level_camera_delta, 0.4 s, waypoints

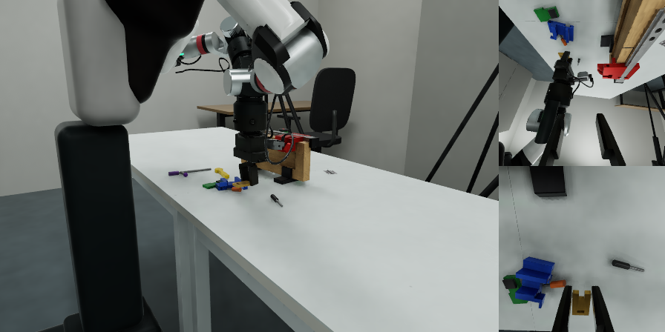R -1 280 960, 15 98 10, 58 0 -81, 28. L 15 52 1130, 18 82 -55, 86 14 49, 40. Camera 328, 0 25 97, 100 0 0

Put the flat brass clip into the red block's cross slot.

R502495501501503503489 L503504495500500500501
